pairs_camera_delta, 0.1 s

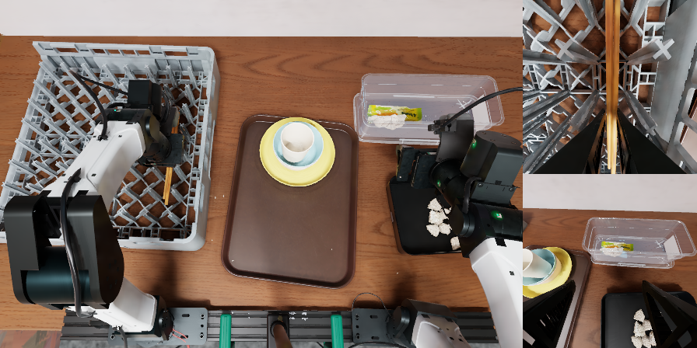R 317 -46 661, -1 -49 87, 100 -2 0, 90. L -213 -41 786, 0 15 99, 100 3 -1, 13. Camera 791, -1 -34 -94

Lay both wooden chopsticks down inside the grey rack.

R: position x=+0 y=+0 z=+0 rotation rx=-0.1 ry=+0.0 rz=+0.0 grip=+1 | L: position x=+0 y=+0 z=+0 grip=+16
